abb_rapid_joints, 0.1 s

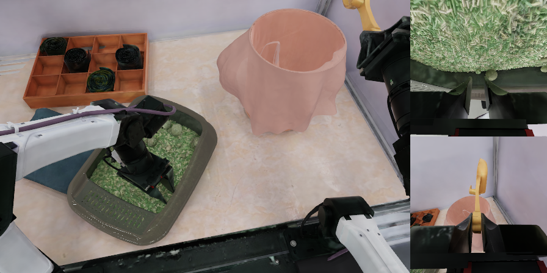R joints -7 28 50 -16 6 8, 236 -349 384, 97 -22 9, -20 -96 -18, 16. L joints -45 100 63 -54 14 -88, 158 49 55, -18 -16 -97, 69 -73 -1, 24. Camera -113 4 716, 52 -10 -85, -19 -98 0
T_ROB_R: MoveAbsJ [-6.6,27.6,50.1,-16.3,6.1,8.3], vmax, fine, tool0;
T_ROB_R: g_MoveTo 15.5;
T_ROB_L: MoveAbsJ [-44.5,99.8,63.3,-54.1,13.9,-87.9], vmax, fine, tool0;
T_ROB_L: g_MoveTo 23.6;

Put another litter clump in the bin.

T_ROB_R: g_MoveTo 0.0;
T_ROB_L: MoveAbsJ [-45.4,101.1,61.4,-50.5,13.5,-88.9], vmax, fine, tool0;
T_ROB_L: g_MoveTo 22.6;
